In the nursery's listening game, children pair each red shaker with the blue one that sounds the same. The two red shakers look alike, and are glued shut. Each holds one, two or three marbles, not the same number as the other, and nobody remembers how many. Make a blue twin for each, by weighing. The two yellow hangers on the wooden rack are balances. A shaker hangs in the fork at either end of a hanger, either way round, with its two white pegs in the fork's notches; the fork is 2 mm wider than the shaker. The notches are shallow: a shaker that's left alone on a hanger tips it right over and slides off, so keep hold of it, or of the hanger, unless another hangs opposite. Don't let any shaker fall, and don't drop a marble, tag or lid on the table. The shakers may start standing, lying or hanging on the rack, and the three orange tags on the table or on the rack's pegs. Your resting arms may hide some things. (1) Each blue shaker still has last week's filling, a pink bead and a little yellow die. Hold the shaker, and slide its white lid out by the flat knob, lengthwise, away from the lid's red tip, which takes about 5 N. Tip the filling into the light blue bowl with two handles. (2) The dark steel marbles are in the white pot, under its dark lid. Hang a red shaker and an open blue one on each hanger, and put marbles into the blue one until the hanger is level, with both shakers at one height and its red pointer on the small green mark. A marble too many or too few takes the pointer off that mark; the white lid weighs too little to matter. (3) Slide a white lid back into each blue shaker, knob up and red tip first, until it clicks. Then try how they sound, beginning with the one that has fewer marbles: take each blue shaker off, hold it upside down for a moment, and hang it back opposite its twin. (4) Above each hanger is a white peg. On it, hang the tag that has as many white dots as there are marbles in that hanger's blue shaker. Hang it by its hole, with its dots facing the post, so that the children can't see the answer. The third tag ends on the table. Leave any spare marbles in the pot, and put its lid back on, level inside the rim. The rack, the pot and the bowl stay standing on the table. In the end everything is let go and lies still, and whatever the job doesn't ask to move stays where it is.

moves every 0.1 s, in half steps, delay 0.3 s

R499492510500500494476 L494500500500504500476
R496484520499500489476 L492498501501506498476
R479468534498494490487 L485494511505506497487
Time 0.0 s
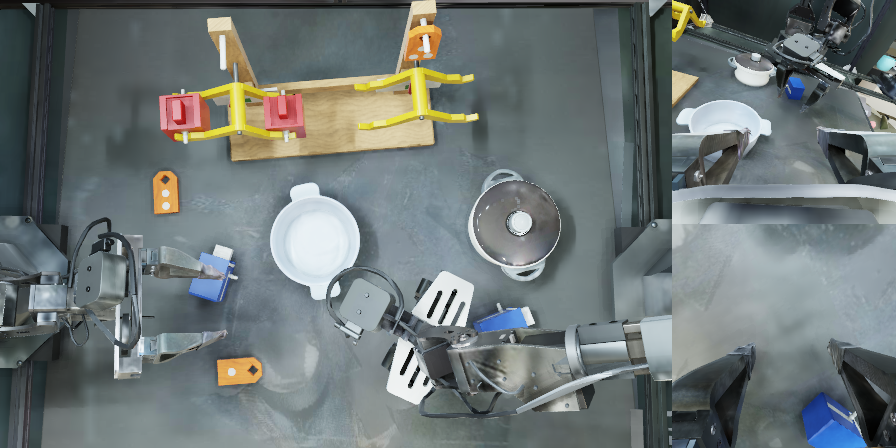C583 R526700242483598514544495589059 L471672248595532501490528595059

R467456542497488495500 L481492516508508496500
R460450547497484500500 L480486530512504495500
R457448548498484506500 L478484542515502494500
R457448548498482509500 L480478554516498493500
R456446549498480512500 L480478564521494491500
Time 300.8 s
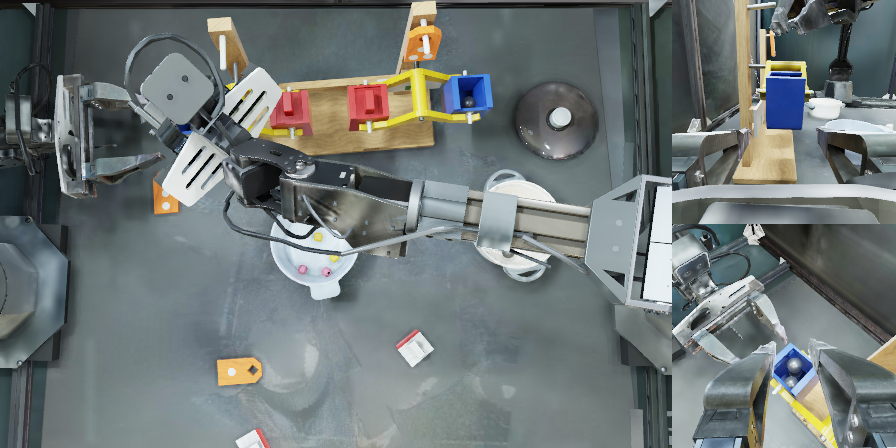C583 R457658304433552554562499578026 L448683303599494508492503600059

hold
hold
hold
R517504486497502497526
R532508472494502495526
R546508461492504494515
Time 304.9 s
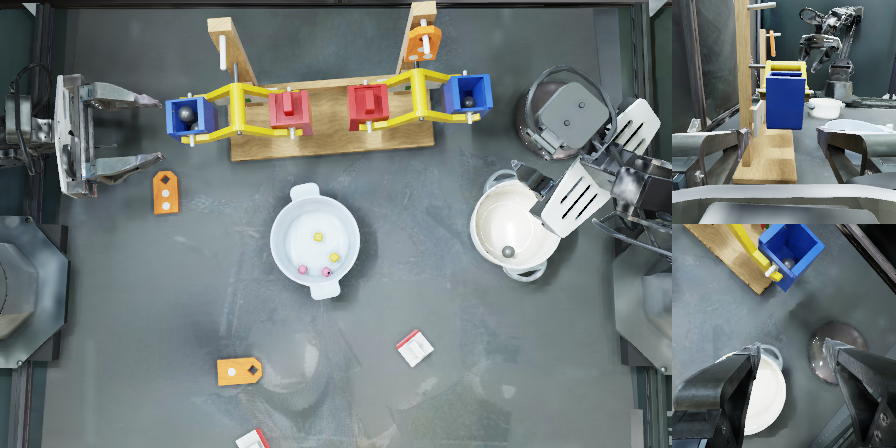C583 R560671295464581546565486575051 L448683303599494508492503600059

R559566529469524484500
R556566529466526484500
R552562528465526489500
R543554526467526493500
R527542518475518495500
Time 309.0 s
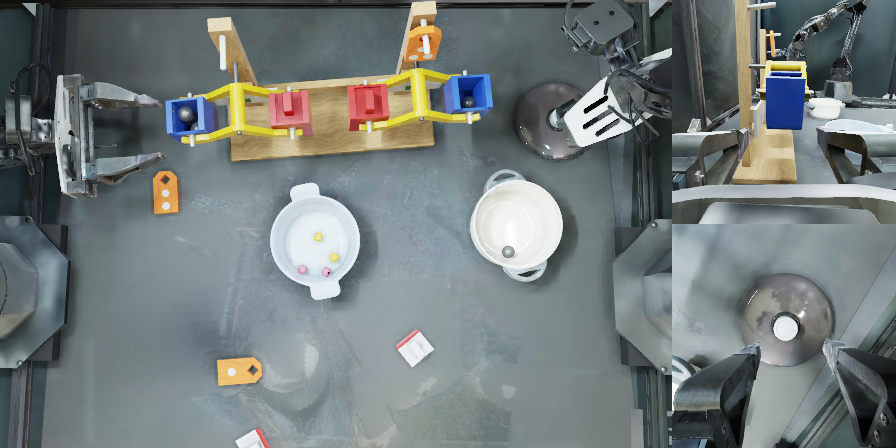C583 R582694312487596525585498552051 L448683303599494508492503600059

R498552490490500497500
R499550489491500495500
R502548488491500495500
R502544486490500494500
R502540486490502497500
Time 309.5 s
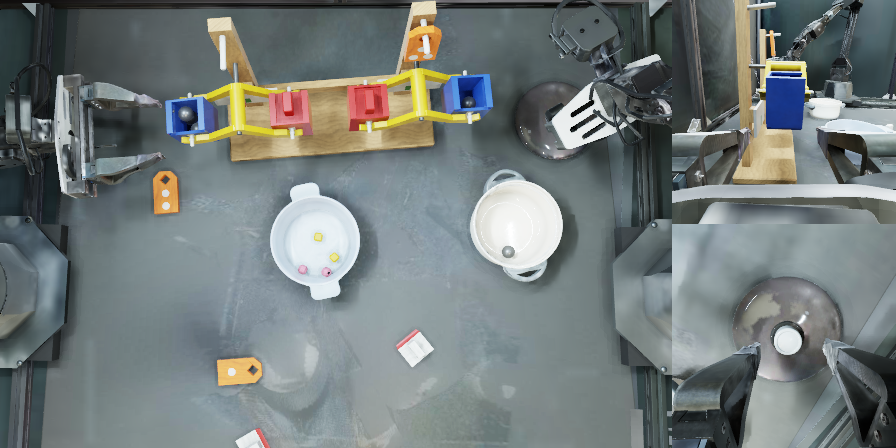C583 R581701313487596524585498552051 L448683303599494508492503600059

R502540486490500497500
R502542486490500497500
R504542485490500494500
R504536485490502494500
R504532483490500494500
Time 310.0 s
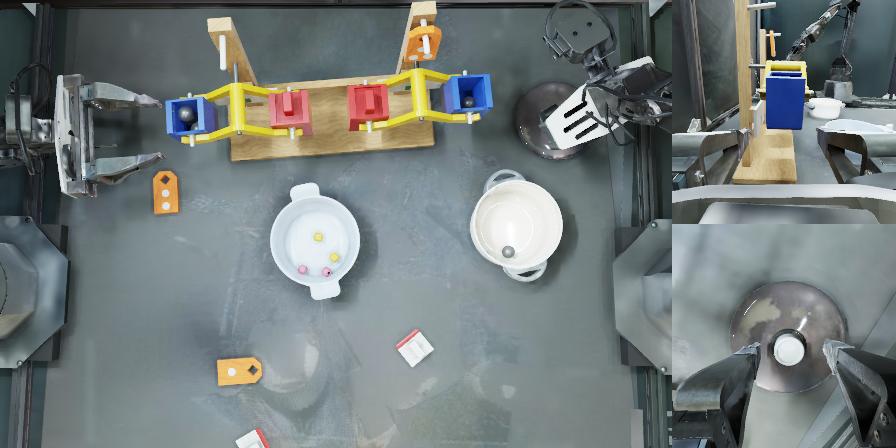C583 R580704313487596525585498552051 L448683303599494508492503600059

R504526483490500497500
R501526483490500497500
R503526484491502495500
R503526484491500495500
R503526484491500495500
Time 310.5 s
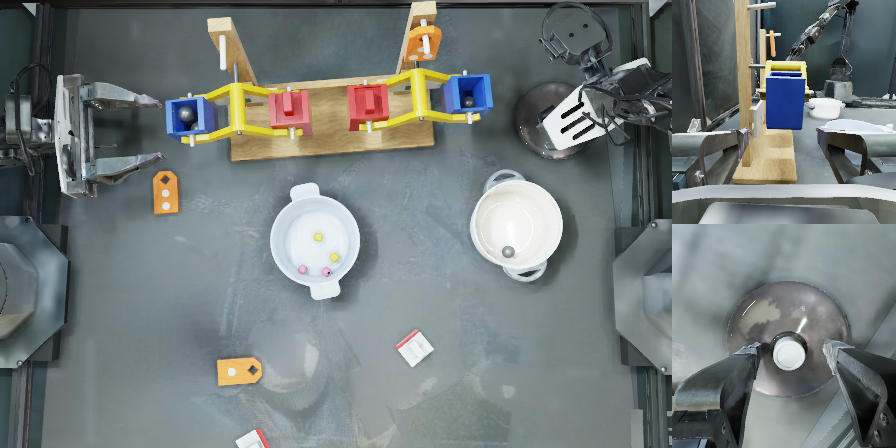C583 R581706314487596524585498553051 L448683303599494508492503600059

R503526484490500497500
R503526484490500497500
R503526484491500495500
R504526485491500495500
R503526484491500495500
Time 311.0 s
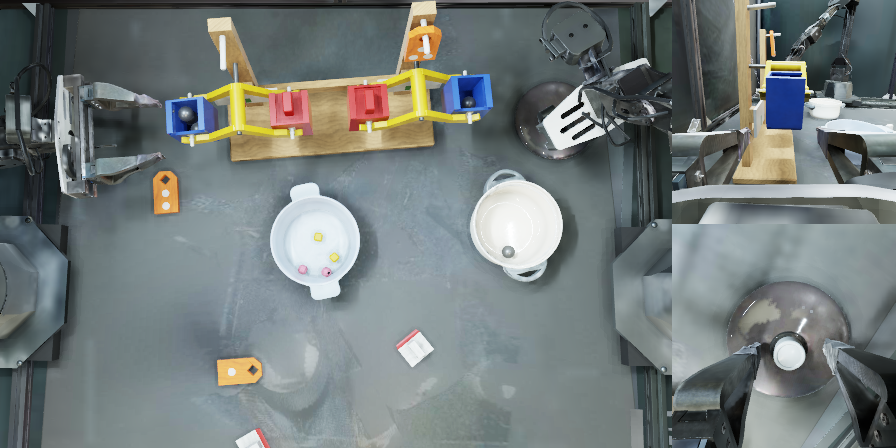C583 R580706313487596524585498552051 L448683303599494508492503600059

R503526484491500495500
R504526480490500497500
R507526477490502497500
R505526478493502496460
R504524480493500496460
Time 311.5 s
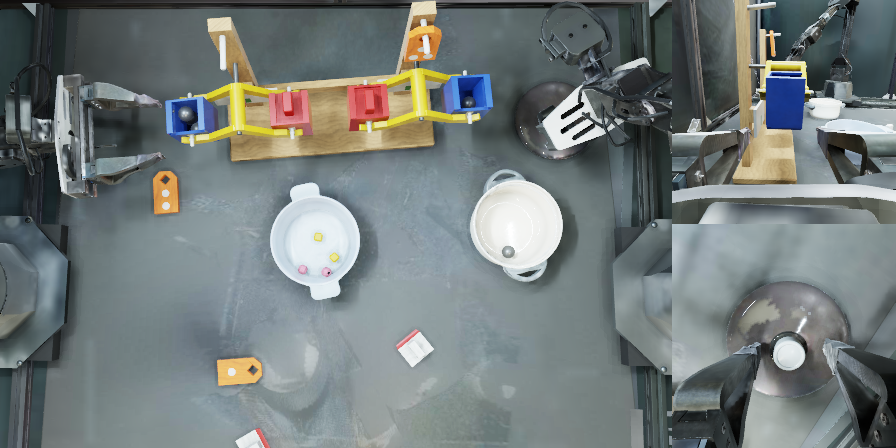C583 R581706314488596524585498553051 L448683303599494508492503600059

R501520483493500496462
R503520484493500496475
R503520484493500496475
R503522484491500498475
R503522484491500498490
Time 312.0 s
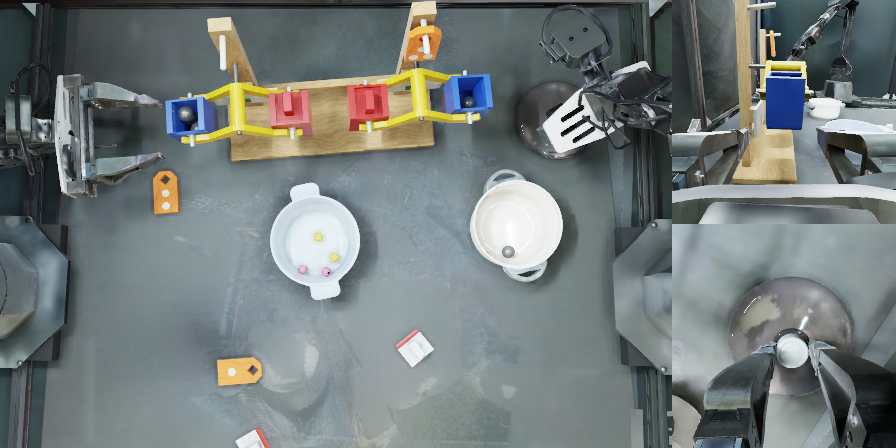C583 R581707313488596524585498552025 L448683303599494508492503600059

R503522484493502496490
R506522484491502495490
R506522484491500495490
R503522484493500496490
R503522484493500496490
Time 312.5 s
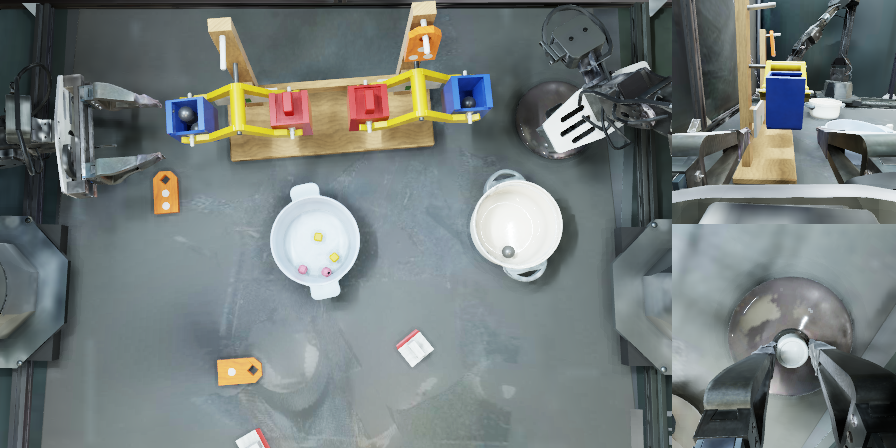C583 R581707313487596524585498553025 L448683303599494508492503600059

R503522484493500496490
R503522484491500498490
R503522484491500498490
R503520484493500496490
R504522485491502495490
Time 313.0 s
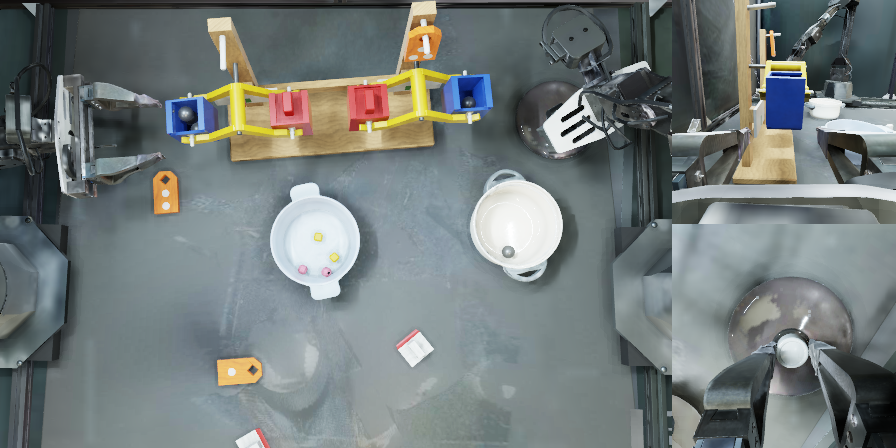C583 R581707313488596524585498553025 L448683303599494508492503600059

R504522485491502495490
R503520484493500496490
R502520486493500496490
R502520486493500496490
R502512486493500496490
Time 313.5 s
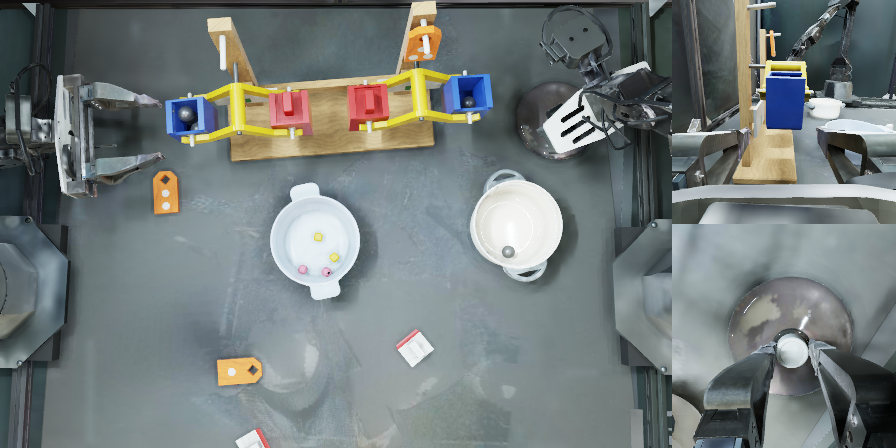C583 R581707313488596524585498552025 L448683303599494508492503600059

R502506486491500498490
R502492486491500498490
R502484488493502496490
R496478489489500501490
R493480484482498506490
R484474473481498510490
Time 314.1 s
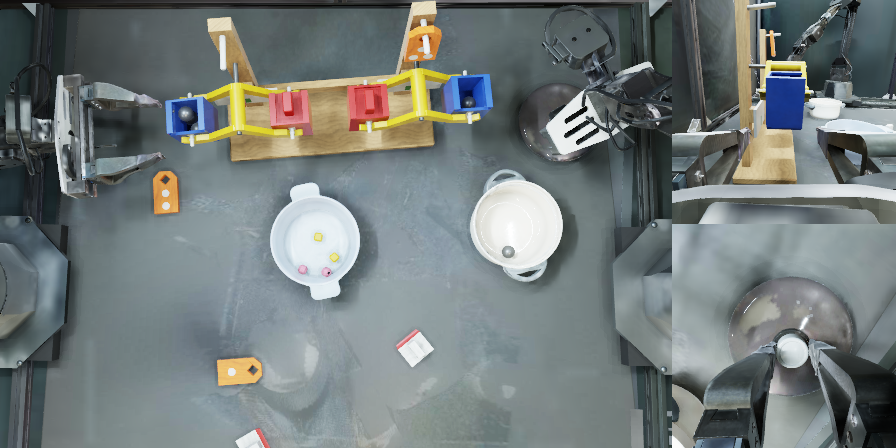C583 R581704311488597523585498553025 L448683303599494508492503600059

R474464465484500513490
R466464453488498514490
R462466446490496512490
R461474441488496508490
R463482435486496504490
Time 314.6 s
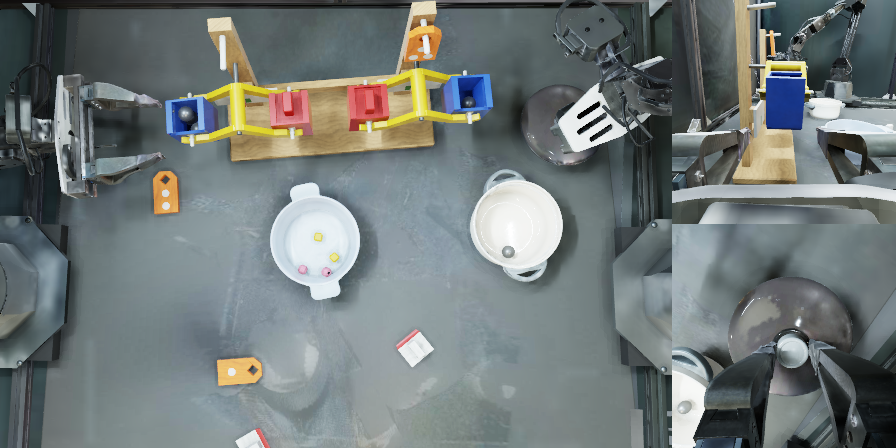C583 R579695307481597517584508554025 L448683303599494508492503600059

R464486431487496500490
R466490429487494497490
R470496427485492493490
R474500428485494487490
R477502428487494481490
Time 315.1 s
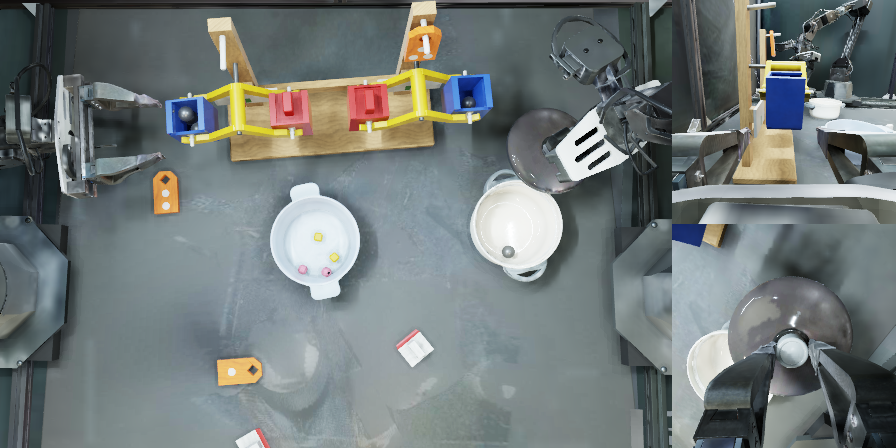C583 R571686296474596513582515555025 L448683303599494508492503600059

R477506431490492478490
R483508452493492481490
R488512461494494479490
R490514465495496478490
R487516466498494477490
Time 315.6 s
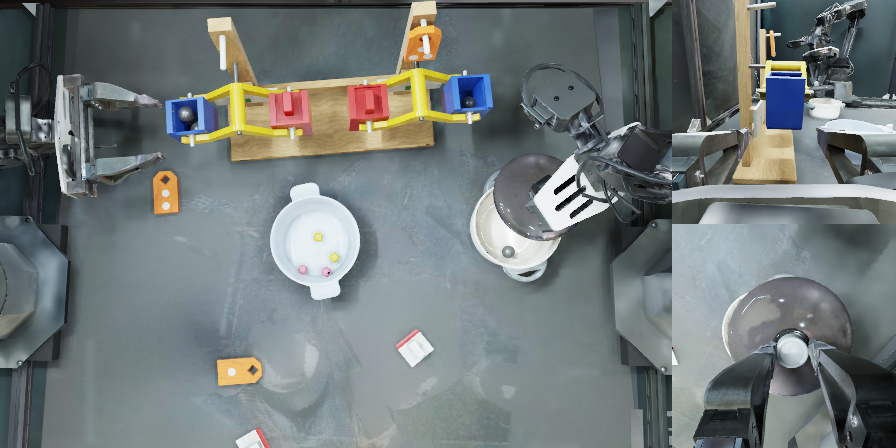C583 R566683281480598506580512558025 L448683303599494508492503600059

R489516470500494479490
R492518475500496479490
R494516482500498482490
R496522489498498487490
R495528493496500489490
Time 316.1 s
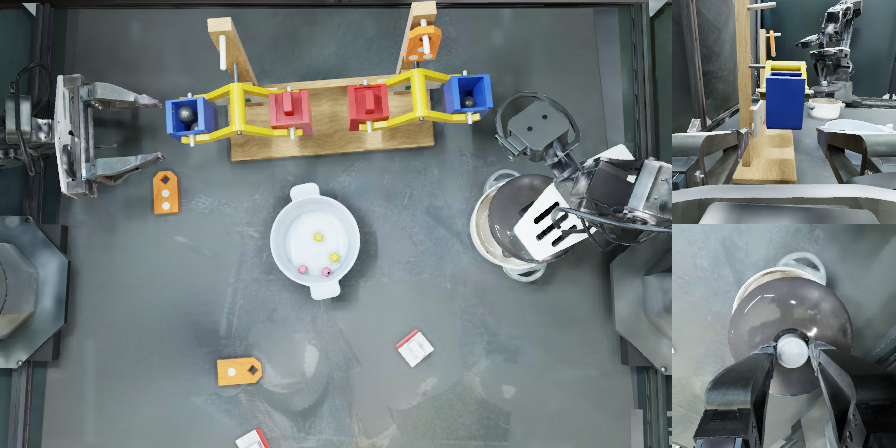C583 R564682275491599507580503560025 L448683303599494508492503600059

R497532497495500490490
R498534496496500492490
R500530494496500492490
R505528494495500490490
R505526491495500490490
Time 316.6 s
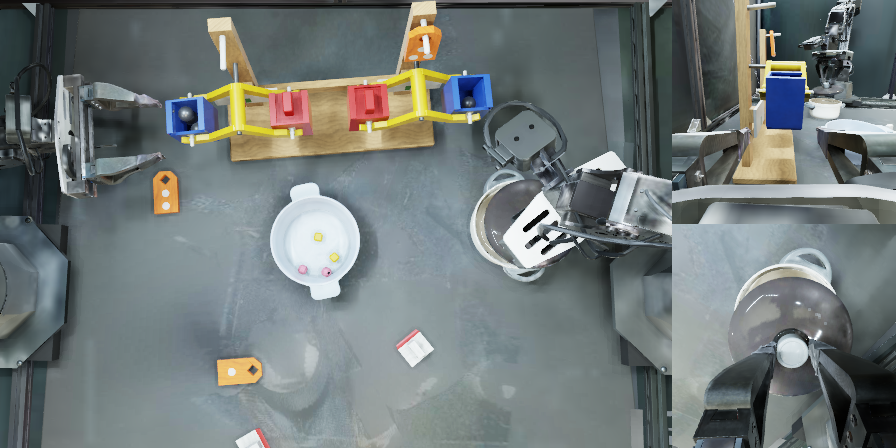C583 R563683274494600508579500561025 L448683303599494508492503600059

R506526492495500490490
R506524492495500490490
R506524492496500489490
R506524492495500490490
R505524491493500489490
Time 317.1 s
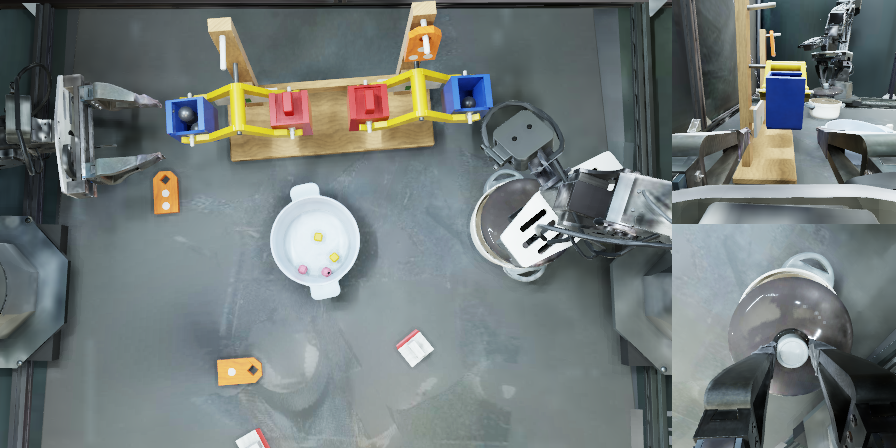C583 R562684274493599508579500561025 L448683303599494508492503600059

R505524491493500489490
R506524492495500490490
R505522494495500490490
R505522494495500490490
R505522494495500490490
R505522494495500490490
R505522494495500490490
R505522494495500490490
R505516494496500492490
R504510495
R501504496
R500504497
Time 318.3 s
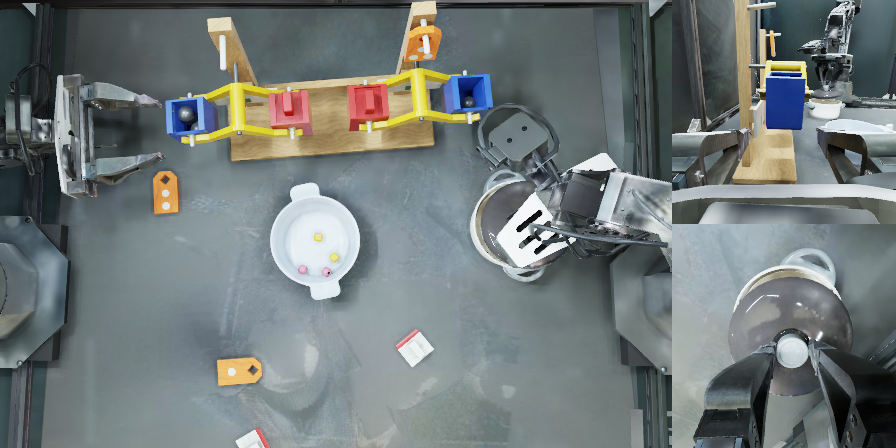C583 R562686274496600507579499561025 L448683303599494508492503600059

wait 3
R497508497
R495514496
R495514496
R498516499
R499516502
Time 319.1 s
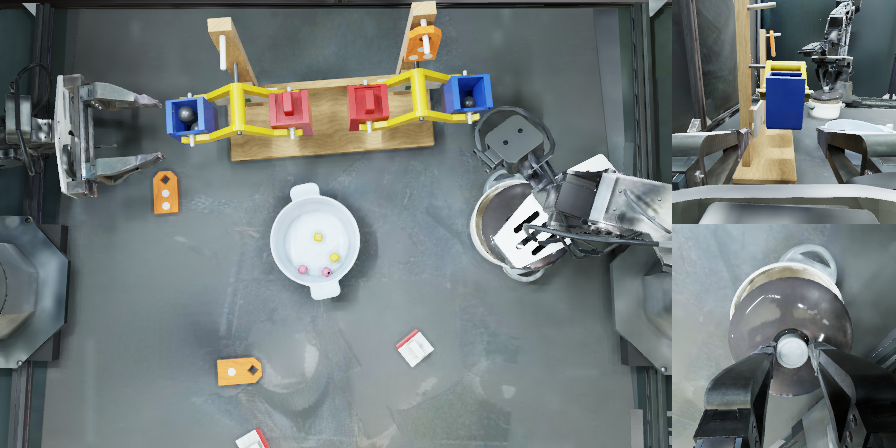C583 R563688273498600506579498561025 L448683303599494508492503600059

R498512506
R496508507
R499504507
R499500504
R499498504
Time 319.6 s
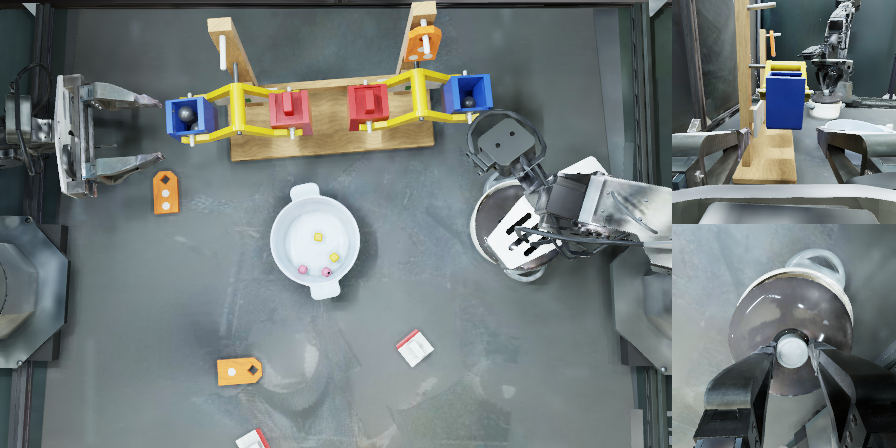C583 R561690273498600506579498561025 L448683303599494508492503600059

R499498504
R499498504
R499498504
R499498504
R499498504
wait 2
R497498503
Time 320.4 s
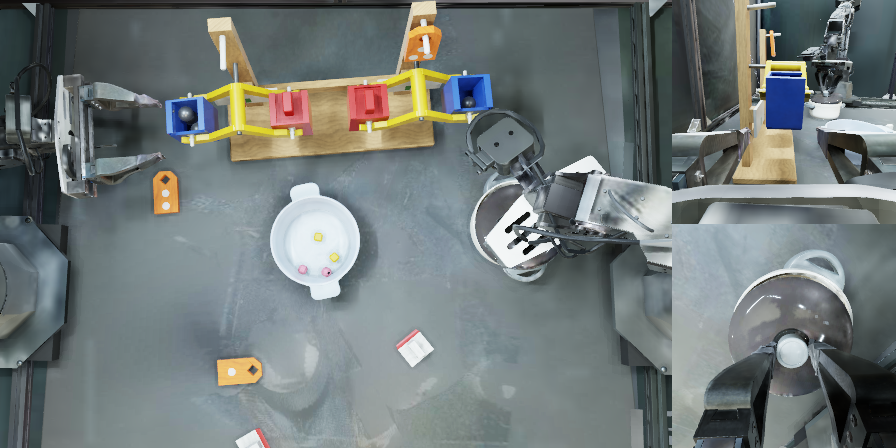C583 R561691274498600506579498561025 L448683303599494508492503600059

R493498505
R495500506
R495502506502498501490
R497504503506498505490
R500506500511498509490
R504510495512500510490
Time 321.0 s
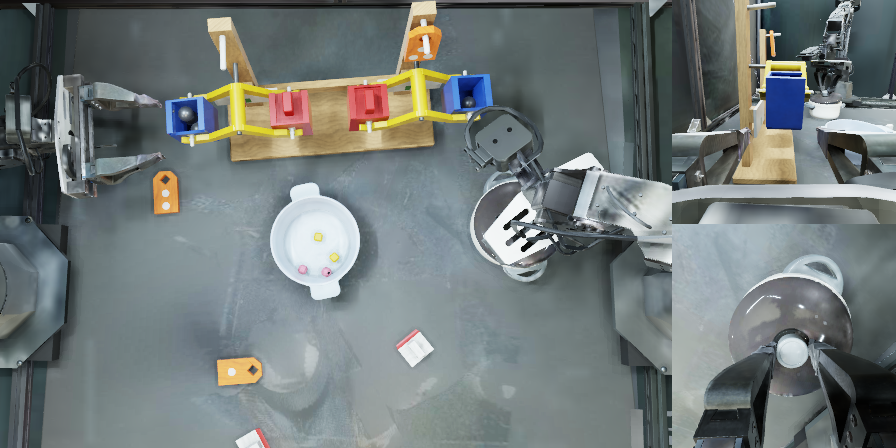C583 R561691275498600506579498561025 L448683303599494508492503600059

R502510491514498512490
R505510491514498512490
R505510491512498510490
R506512492512498508490
R505512491512498508490
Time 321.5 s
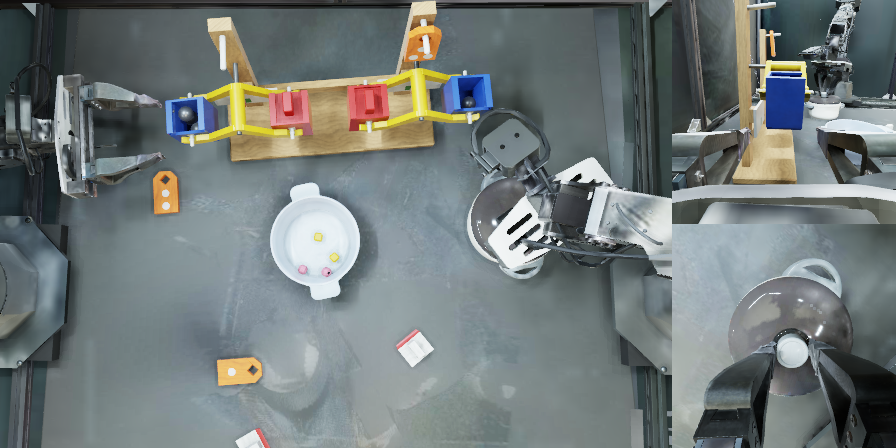C583 R561692275492599515579498561025 L448683303599494508492503600059

R505510491508498506490
R505506494
R505504497
R504504495
R507504495
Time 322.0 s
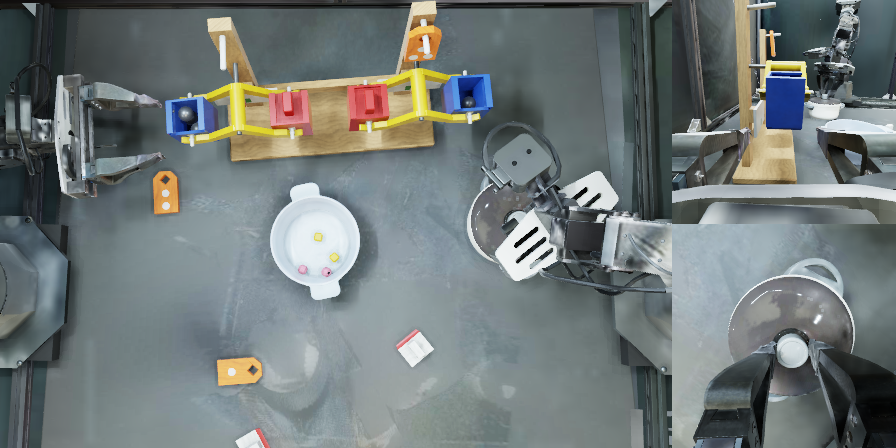C583 R561694275486596522579498561025 L448683303599494508492503600059

R507504495
R504504495
R504504495
R504504495
R504504495
R504504495
R504504495
R503502497
R503502497
R504502498
R504502498
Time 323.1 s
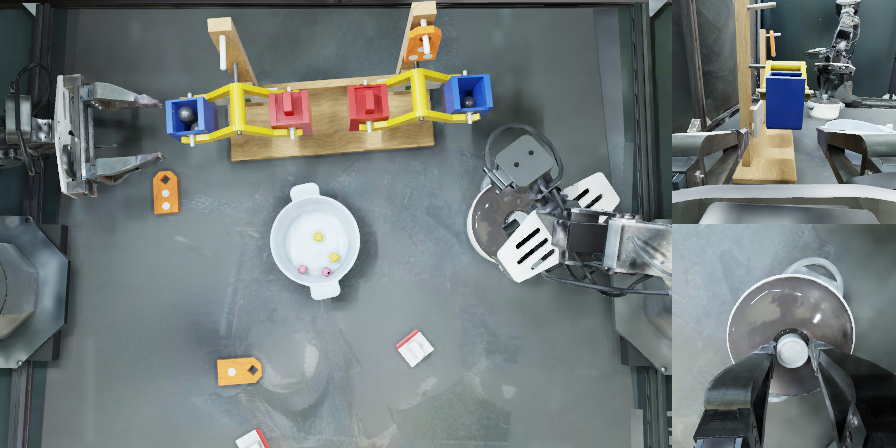C583 R561694274485596523579498561025 L448683303599494508492503600059

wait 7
R501502498500500497521 L494500495503500505489
R498502499498500499521 L487500494504500511489
R500502500500500500517 L488500480504506519494
L493500465505510525500
R498492499 L504502446505516528500
R500482497 L513506435504522527500
R502466494 L521508426502526525500
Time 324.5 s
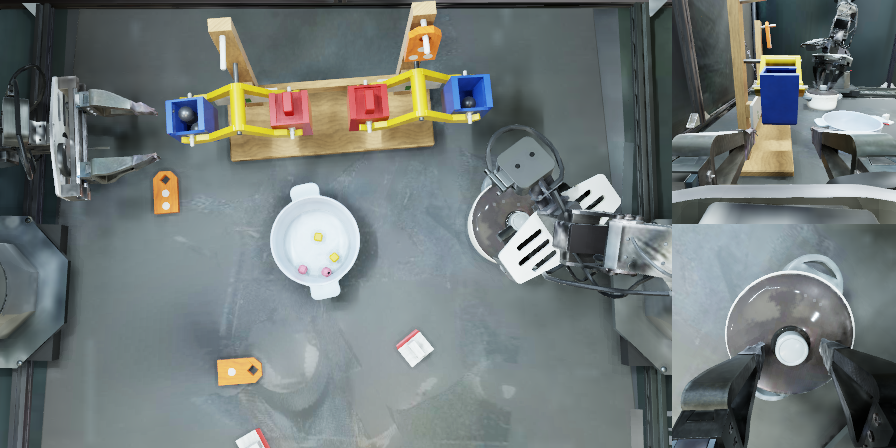C583 R562694274486596522579498561045 L447684301600502506494500600049

R500454494 L522510424503528524500
R496444492 L521510426503528521500
R498442490 L521510429503528521500
R492454491496494507500 L521510429504528519500
R489468491491490513500 L520510427503530518500
